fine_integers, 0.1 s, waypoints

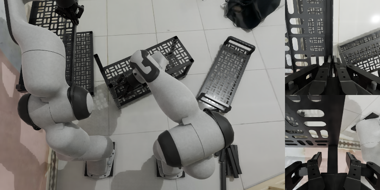R 304 95 265, -37 73 -57, -89 -46 -1, 50. L 561 279 531, -1 0 -100, 9 -100 0, 4. Camera -50 -39 1190, 35 0 -94, 1 -100 1
30355,9489,26527,-20663,12590,10774,5028,56127,27870,53104,31363,1408,-209,364

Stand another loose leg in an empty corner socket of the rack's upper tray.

31536,6951,29004,-20662,12753,10753,4997,56125,27874,53107,31412,1453,-234,0
